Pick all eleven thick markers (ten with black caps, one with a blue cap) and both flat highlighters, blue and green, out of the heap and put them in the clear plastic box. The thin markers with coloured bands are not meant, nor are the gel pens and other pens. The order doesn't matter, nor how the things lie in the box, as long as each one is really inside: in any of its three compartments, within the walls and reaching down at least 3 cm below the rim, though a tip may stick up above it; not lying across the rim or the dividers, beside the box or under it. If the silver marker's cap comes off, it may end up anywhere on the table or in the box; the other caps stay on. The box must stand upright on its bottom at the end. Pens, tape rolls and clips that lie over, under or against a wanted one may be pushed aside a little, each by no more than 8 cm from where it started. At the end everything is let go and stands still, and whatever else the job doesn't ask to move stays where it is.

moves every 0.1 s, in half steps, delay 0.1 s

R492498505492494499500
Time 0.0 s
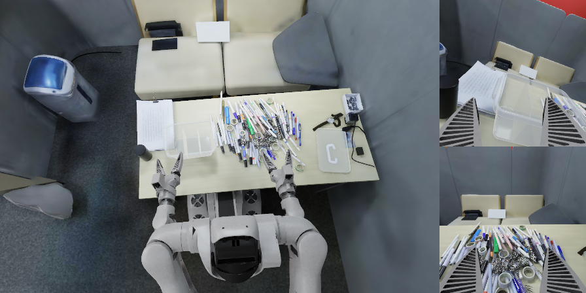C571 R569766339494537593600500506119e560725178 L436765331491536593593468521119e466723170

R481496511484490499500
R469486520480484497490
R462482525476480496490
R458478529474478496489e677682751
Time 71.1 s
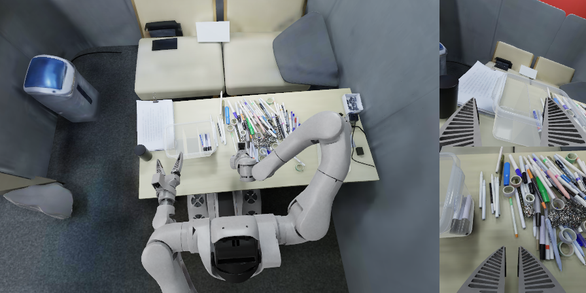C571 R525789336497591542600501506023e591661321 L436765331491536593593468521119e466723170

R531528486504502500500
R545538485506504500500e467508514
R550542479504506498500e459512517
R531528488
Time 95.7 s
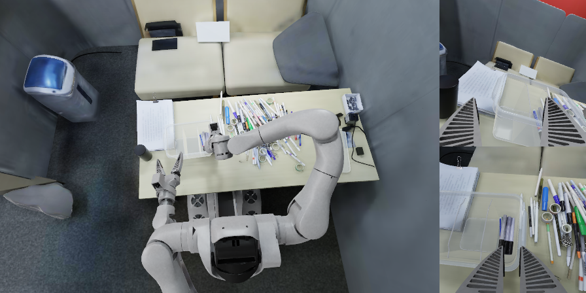C571 R494769352487591540597504523029e584661323 L436765331491536593593468521119e466723170

R559506524512500501500e540470477
R560518526514500503500e536468476
R556514526514500503500
R553520524514500503500
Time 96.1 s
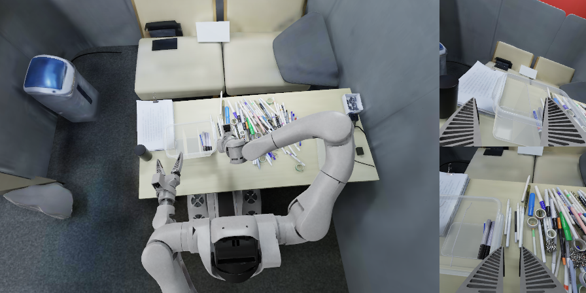C571 R506772357486587548597503523029e592657319 L436765331491536593593468521119e466723170

R555530524514502501500e515488487
R551534518510502501500e505482490
R547530521512498501500
R551534523512498503500
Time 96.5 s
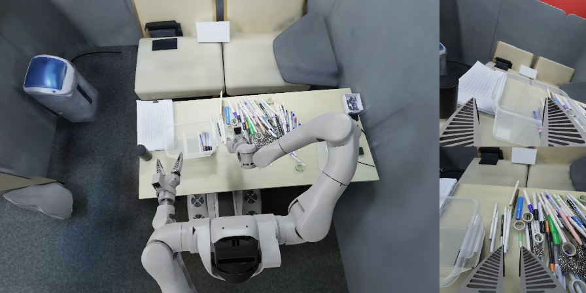C571 R518779361486582556598501522029e596656317 L436765331491536593593468521119e466723170

R549536519512500503500
R551540516510502503500e498510506
R553542514510500501500e497514508
R547536515510498501500
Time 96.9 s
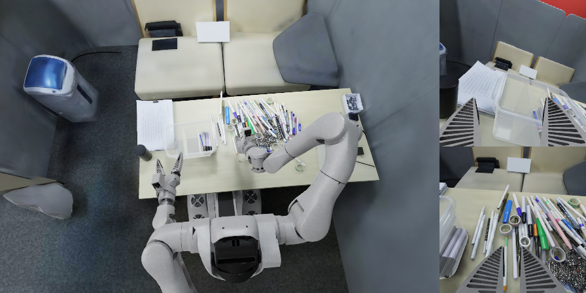C571 R529786366485576563598501522029e599659317 L436765331491536593593468521119e466723170

R551540516510500501500
R553540518510500501500
R551540516508502501500
R530528508e520534497
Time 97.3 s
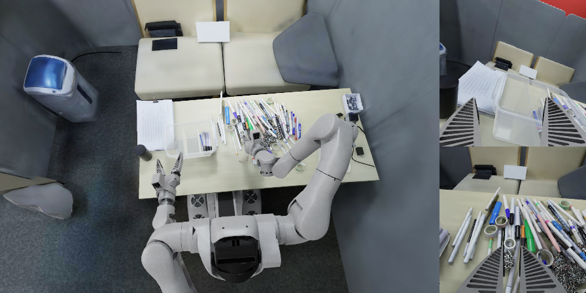C571 R540792370486571569598500521029e601664317 L436765331491536593593468521119e466723170

R524524504504500500500e535538488
R532524504506500500500
R536528502
R530526500500502498500
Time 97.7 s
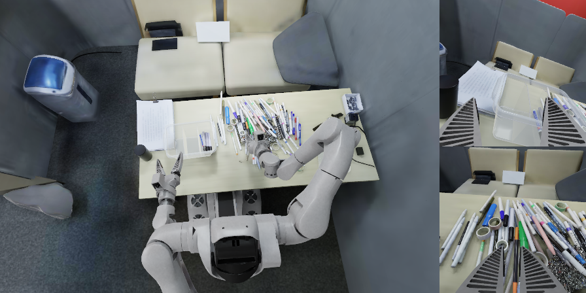C571 R544795373485568571598500521029e607671315 L436765331491536593593468521119e466723170

R524520500502500498500
R520518497e536530476
R520518497
R514514499500500500500
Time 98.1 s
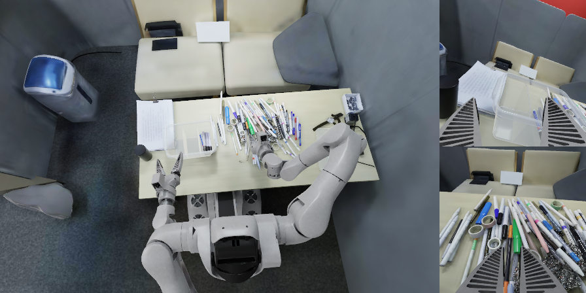C571 R548797373486568572598499520029e613676311 L436765331491536593593468521119e466723170

R508512501e525526480
R510514499502500500500e532530472
R512514499
R510512495
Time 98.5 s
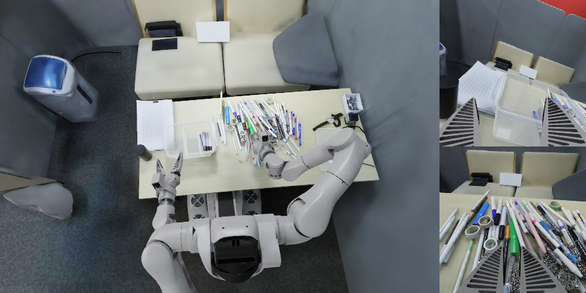C571 R549799374485566574598500520029e618679307 L436765331491536593593468521119e466723170

R502506496e517514483
R500506496e515514483
R504508494
R502506496
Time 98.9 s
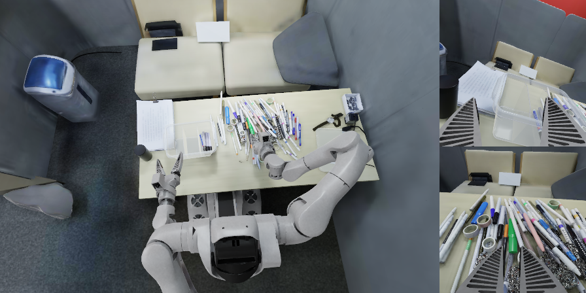C571 R550799374485566574598500520029e619681305 L436765331491536593593468521119e466723170

R500504496
R500504498
hold
hold
hold
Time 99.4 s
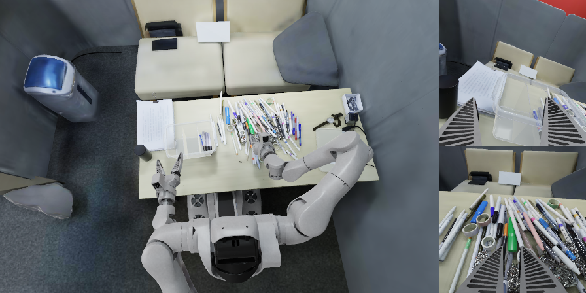C571 R550799374485566573598499520029e619682306 L436765331491536593593468521119e466723170

hold
R491510517500500500494
R484518535500500500494
R483526539e498538500
R483528539e502542496
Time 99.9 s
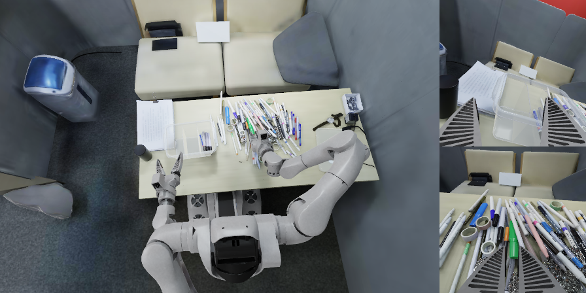C571 R546801380485566574598500521022e618685307 L436765331491536593593468521119e466723170

R499534522
R503532510
R508520503
R512508501e517512479
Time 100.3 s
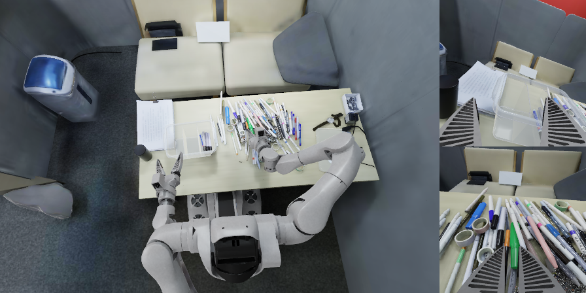C571 R546806384485566574598499520022e618690306 L436765331491536593593468521119e466723170

R514504503e522514473
R518508501
R510514501
R500518500
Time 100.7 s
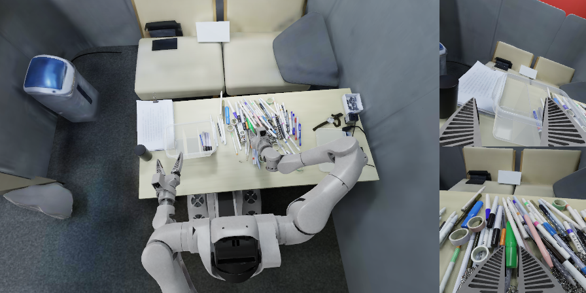C571 R549807384486567573598499520022e620692303 L436765331491536593593468521119e466723170

R496516498
R496508500e507518488
R496502502e509514489
R506506496
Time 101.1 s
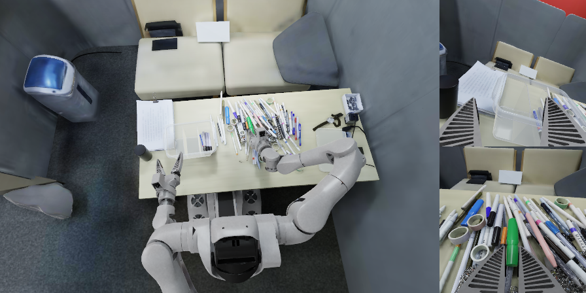C571 R548809384485566573598499521022e620695303 L436765331491536593593468521119e466723170

R504502498
hold
hold
R500500500500500500491
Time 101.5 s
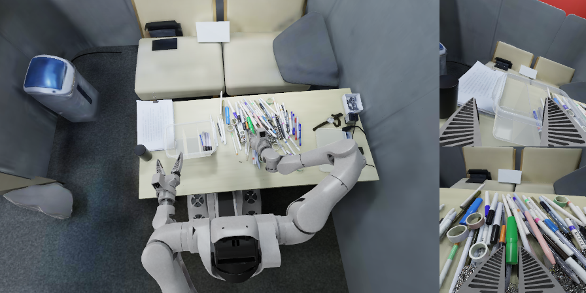C571 R548810384485567573598499520022e621695302 L436765331491536593593468521119e466723170

R500500500500500500491
R500500500500500500494
R500500500500500500494
R500500500500500500494
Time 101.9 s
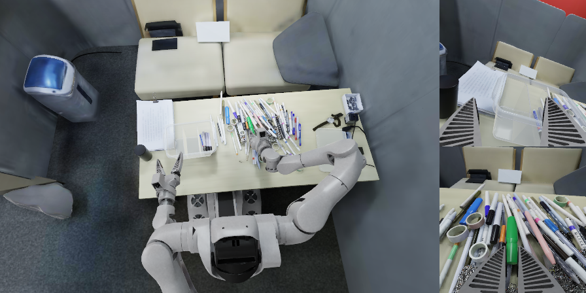C571 R548810384485567573598499520020e621695302 L436765331491536593593468521119e466723170

R500494498494500498504
R498488496488500497500
R495472492478500497500
R493460487472498496500
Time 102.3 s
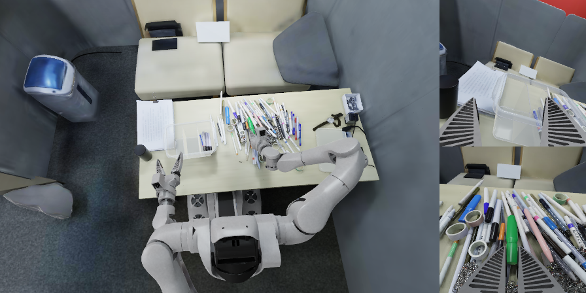C571 R549809382488574566598499519020e621690303 L436765331491536593593468521119e466723170

R489442479474498494500
R492434471474498494500
R494424472482498497500e511448481
R496416478490498499500e518460471
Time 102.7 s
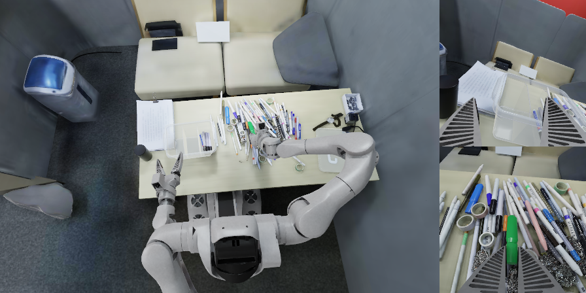C571 R548798375490585551598499521020e622679302 L436765331491536593593468521119e466723170

R499422486
R496422500
R496450504
R496478506
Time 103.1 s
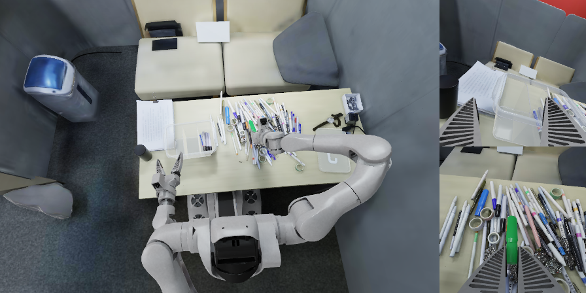C571 R548786373490586549598499521020e624673298 L436765331491536593593468521119e466723170

R498496502
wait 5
R474482494
R451468487500500504500
R425454481
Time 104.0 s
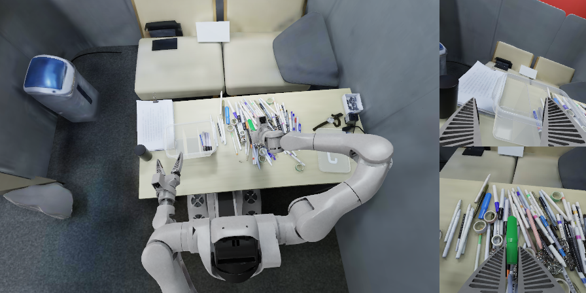C571 R543782372489586549598501521020e622671300 L436765331491536593593468521119e466723170

R413444478500500504500
R406444474500496504500
R408448470e441446544
R422458475498496502500e439442538
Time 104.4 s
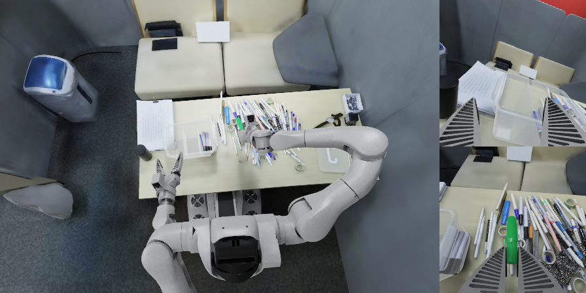C571 R525771367486587548598504521020e614664307 L436765331491536593593468521119e466723170

R433460485
R437462488
R462478491502498500500
R461484489e459464511
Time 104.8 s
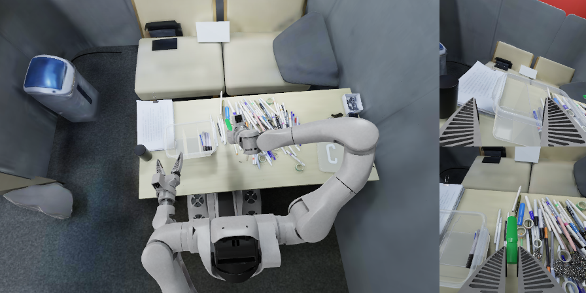C571 R513763364484586548597504524020e604656313 L436765331491536593593468521119e466723170

R445480484498498500500e447458516
R433468487500496500500
R456480493
R459494491498498500500
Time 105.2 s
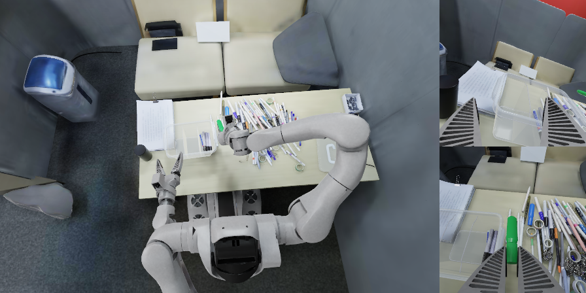C571 R502759360483587547597505526020e595651316 L436765331491536593593468521119e466723170

R443498486494498500500
R433502481492498499500
R459506485494498498500
R467530488490500497500
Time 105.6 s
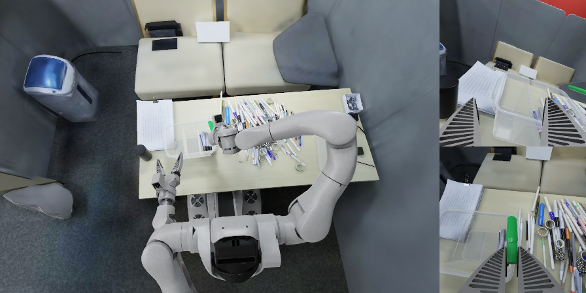C571 R491757358482588543596506527020e585652320 L436765331491536593593468521119e466723170

R459550489486504497500
R455558487484504497500
R465566490482502495500
R476576494482502495500
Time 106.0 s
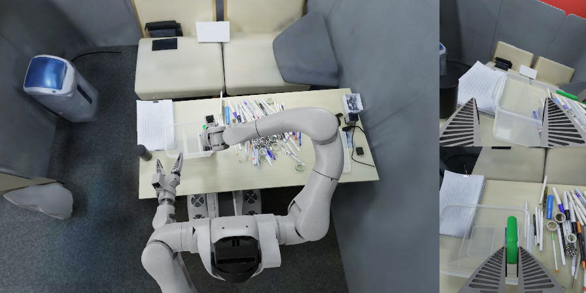C571 R483766357485592535597507524020e577658324 L436765331491536593593468521119e466723170

R488560495486502497500
R492554495488502497500
R492558501488502497500
R494558502488500497500
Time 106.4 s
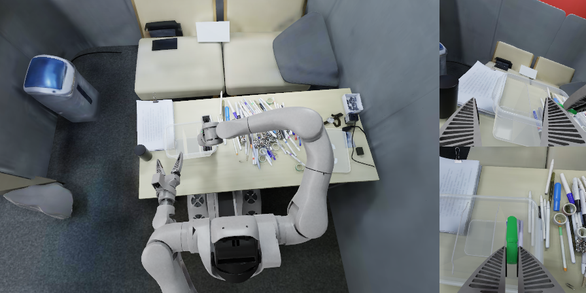C571 R480777358487595528597507522020e572667327 L436765331491536593593468521119e466723170

R496552500490500497500e491552509
R500534498494500500514e498538506
R502516496496500500508
R502506500
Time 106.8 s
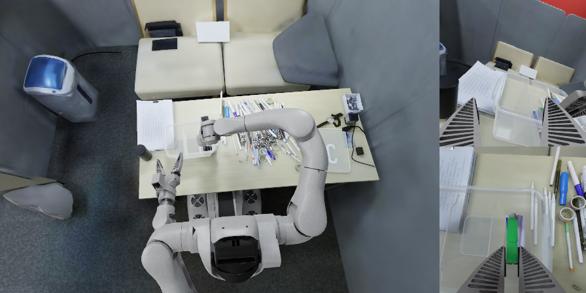C571 R480783357488597523597507521029e570674329 L436765331491536593593468521119e466723170

R502504500
R500504498
R500504498
R504478494506500500500
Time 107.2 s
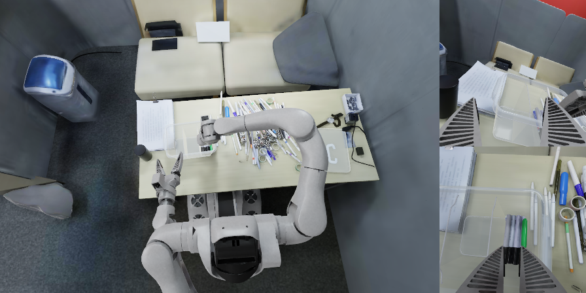C571 R480784358488597523597507521027e571672328 L436765331491536593593468521119e466723170

R507452492512500503500
R506430496516500503500
R508424501518502503500
R506450502512502503500
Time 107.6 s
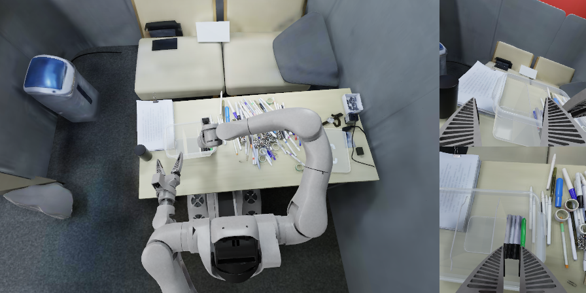C571 R481774354487594530597507522027e574668327 L436765331491536593593468521119e466723170

R502480506
R499494508
R500496506
R500496506
R500494506
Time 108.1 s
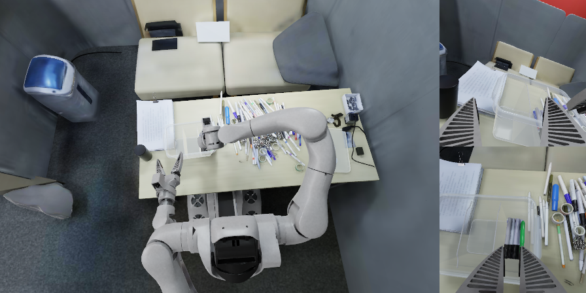C571 R481771355486594532597507522027e575665327 L436765331491536593593468521119e466723170

R500496504
hold
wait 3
R523492512506500500495
R549484521510500499495
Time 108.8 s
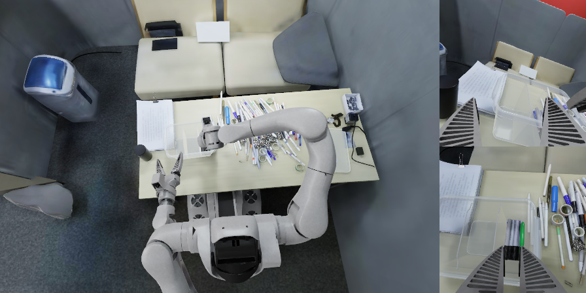C571 R482770356486593534597507522024e577664326 L436765331491536593593468521119e466723170

R566492527512502499500
R568498531514502501500
R564502526512502501500
R562512526512502501500e544482479
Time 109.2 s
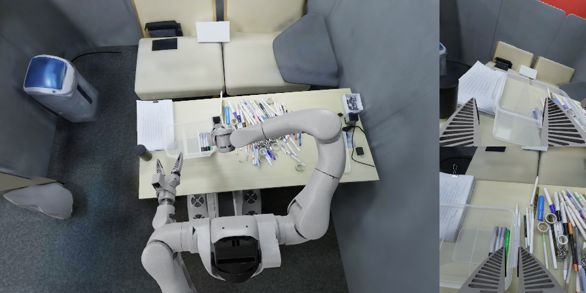C571 R496769362487589543597504522022e586662323 L436765331491536593593468521119e466723170

R560522528512502501500e537482480
R558522528512502501500
R554532528512502503500
R551542523512502503500
